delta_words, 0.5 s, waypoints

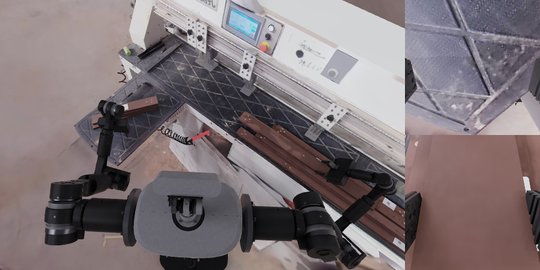R 643 1211 431, -53 72 45, 64 -1 77, 66. L -444 1215 620, -2 100 1, 100 2 -5, 80. Camera 1287, 1 89 45, 100 -1 0

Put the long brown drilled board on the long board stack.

R right 1 near 1 tipaway 0 open 14 L right 3 down 1 near 1
